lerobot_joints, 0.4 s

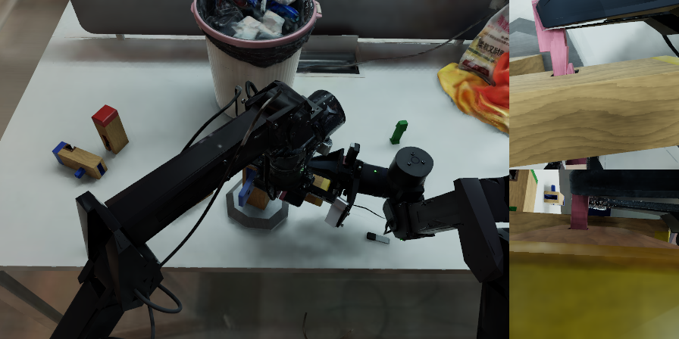R joints 8 127 62 71 -70 -86, 441 -67 126, 18 98 2, 0 -2 100, 7. L joints -45 137 142 -85 -5 -17, 363 -28 135, 16 -6 -99, -44 -90 -1, 12. Camera -2 12 716, 58 2 -81, 6 -100 2
{"right_j1.pos": 8.1, "right_j2.pos": 126.7, "right_j3.pos": 62.4, "right_j4.pos": 70.9, "right_j5.pos": -70.3, "right_j6.pos": -86.1, "right_grip.pos": 8, "left_j1.pos": -45.4, "left_j2.pos": 136.8, "left_j3.pos": 142.0, "left_j4.pos": -85.1, "left_j5.pos": -5.4, "left_j6.pos": -17.5, "left_grip.pos": 13}

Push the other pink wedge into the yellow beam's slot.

{"right_j1.pos": 8.7, "right_j2.pos": 126.9, "right_j3.pos": 62.8, "right_j4.pos": 70.4, "right_j5.pos": -73.1, "right_j6.pos": -86.2, "right_grip.pos": 0, "left_j1.pos": -45.0, "left_j2.pos": 139.3, "left_j3.pos": 146.6, "left_j4.pos": -86.6, "left_j5.pos": -5.0, "left_j6.pos": -17.0, "left_grip.pos": 0}
